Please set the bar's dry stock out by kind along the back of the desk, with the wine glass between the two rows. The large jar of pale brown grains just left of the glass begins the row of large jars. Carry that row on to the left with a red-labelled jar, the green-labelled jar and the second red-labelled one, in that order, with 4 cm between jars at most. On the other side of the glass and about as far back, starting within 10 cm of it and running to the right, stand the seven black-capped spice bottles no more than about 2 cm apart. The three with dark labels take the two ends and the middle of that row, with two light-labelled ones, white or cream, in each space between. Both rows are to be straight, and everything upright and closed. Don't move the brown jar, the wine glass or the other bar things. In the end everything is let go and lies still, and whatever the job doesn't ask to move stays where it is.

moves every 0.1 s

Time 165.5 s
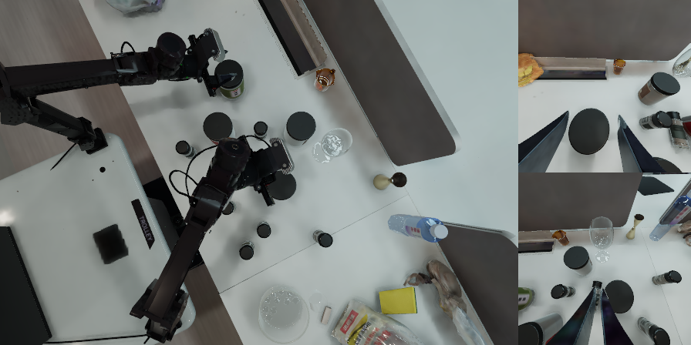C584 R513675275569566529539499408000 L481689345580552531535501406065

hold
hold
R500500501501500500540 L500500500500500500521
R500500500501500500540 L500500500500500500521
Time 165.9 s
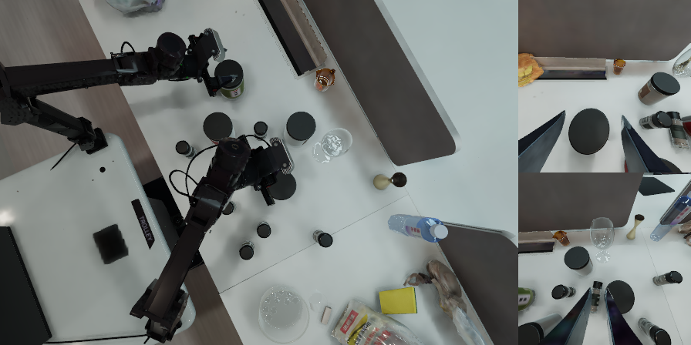C584 R513675276569566529540500408020 L481689345580552531535501406080

R500500500500500500540 L500500500500500500511
R500498499500500500535
R500498498500500500522
R499501498499500500509
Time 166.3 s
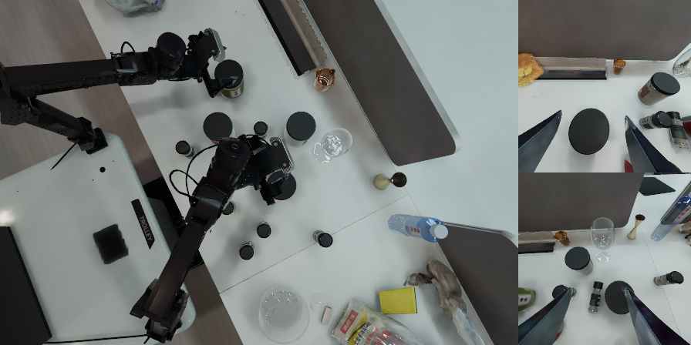C584 R513675276569566530540500408065 L481689345580552531535501406085

hold
R500498499
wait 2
R492502490500499500500 L503502489
R485505481501498500500 L506503477
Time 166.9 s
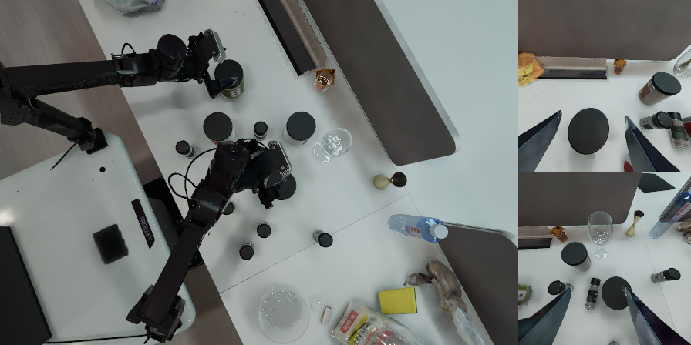C584 R510677272568567528540498409065 L482690343579553531536501407085

R473507471504491497500 L511505458499505500500
R464510464507485496500 L513504447499508500500
R459510460509477494500 L515504439500512501500
R458510460510473493500 L515505437500514502500
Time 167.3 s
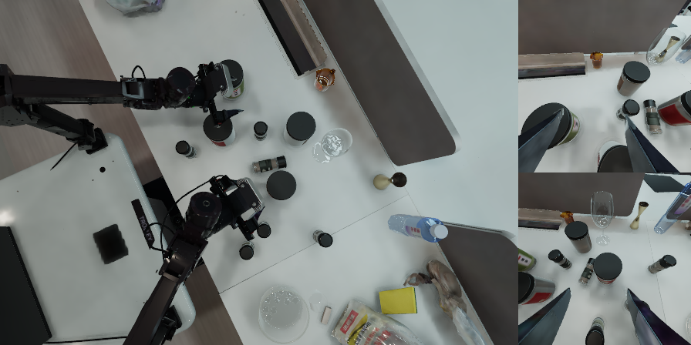C584 R495683255563563546558501419065 L487693322582554520523501403085

R458511459509471493500 L516506436500515502500
R458512459509471493500 L516508436500516503500
R461511463507475494500 L516507435500517503500
R464511467505479495500 L516508435500518503500
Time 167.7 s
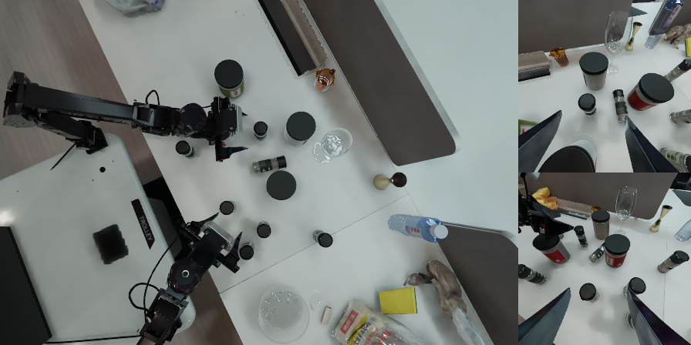C584 R479688237548554569581502442065 L493696296582557502502501400085

R473509476503487497500 L517509434500517503500
R480507483502492498500 L516509435500516503500
R490505493501496500500 L515509444500513503500
R496505499 L514509453500510502500
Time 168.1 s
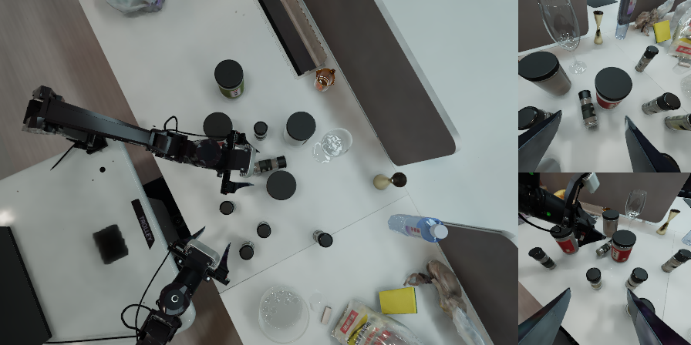C584 R472689231543550575586501449065 L499700272579559487484500401085

R499504502 L512511471500506501500
R499503502 L511513484500503501500
R499503502 L508506493
R499503502 L504499498
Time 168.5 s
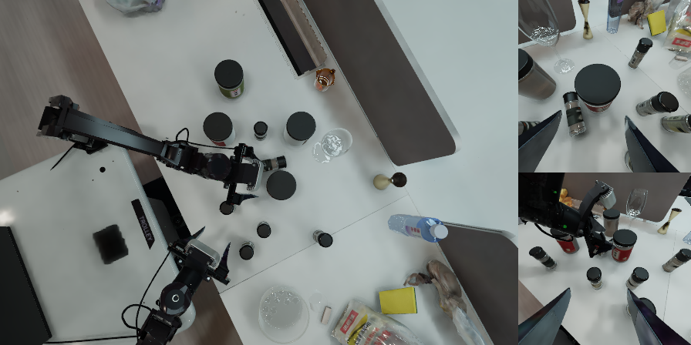C584 R472689231543550575586502450065 L501706266577561484480500402085

R499502502 L502495500
L502496500
L501496499
L501496499
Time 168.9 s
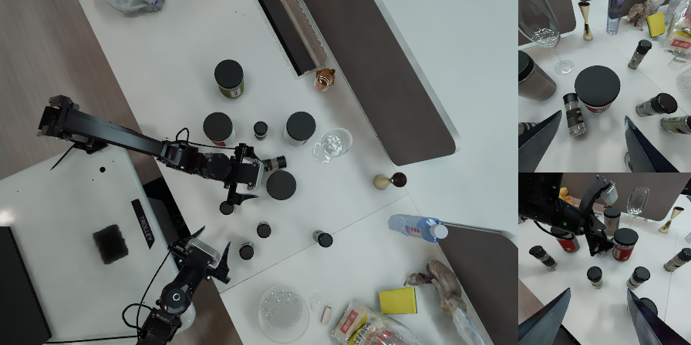C584 R472690231542551575587502450065 L502705266578561484480500402085

L501497500
hold
hold
hold
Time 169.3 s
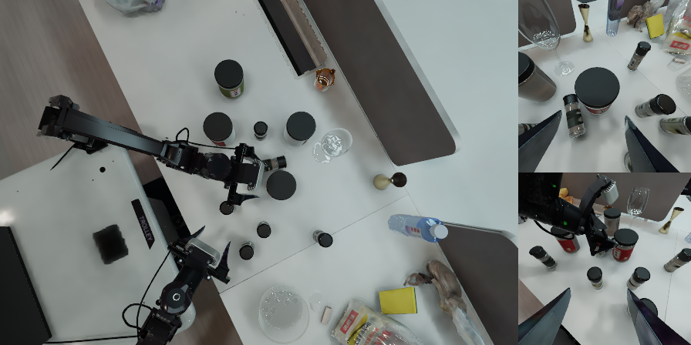C584 R472690231542551575587502450065 L502704266578560483480500402085

hold
L506510498
L513519497
L520525496
L523525495501501500500
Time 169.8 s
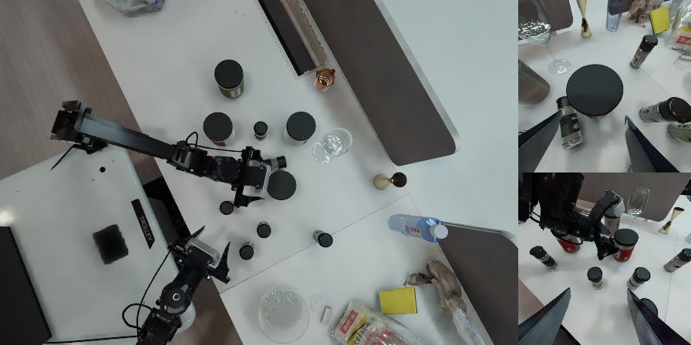C584 R472690231542551575587502450065 L507711264577561483479500402085

L527519494
L528517494
L522514496
L516511498
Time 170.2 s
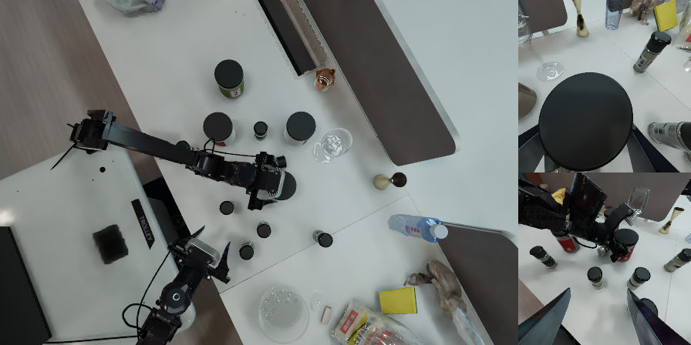C584 R472690231542551575587502450065 L516718262578561483479500402086

L509506499
L503502499
L501501500
hold
